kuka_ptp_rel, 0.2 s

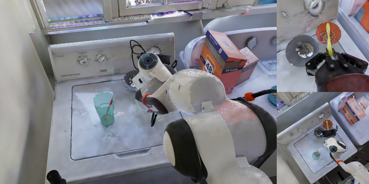R joints 8 25 -7 -105 -30 156 -128, 754 -9 50, 48 -25 -84, -45 -89 1, 22. Camera 24 214 804, 67 -12 -73, -18 -98 0

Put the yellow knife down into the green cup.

PTP_REL {A1 -0.25, A2 0.00, A3 0.26, A4 0.05, A5 0.35, A6 -0.11, A7 -0.30}
GRIP(0.0)
